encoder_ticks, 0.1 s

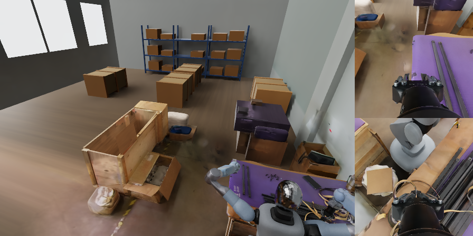R joints -52 -35 11 109 36 37 -76, 260 -403 136, -18 20 -96, 77 64 -1, 5. L joints -66 -34 102 -98 -139 31 -39, 623 311 115, 57 -1 -82, 1 -100 1, 42. Camera -922 442 1565, 84 27 -47, 31 -95 0
1458,1648,2169,3292,2460,2471,1183,5,1301,1665,3208,931,466,2396,1609,42

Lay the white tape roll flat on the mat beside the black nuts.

1465,1637,2174,3285,2473,2475,1175,0,1301,1665,3208,931,466,2396,1609,42
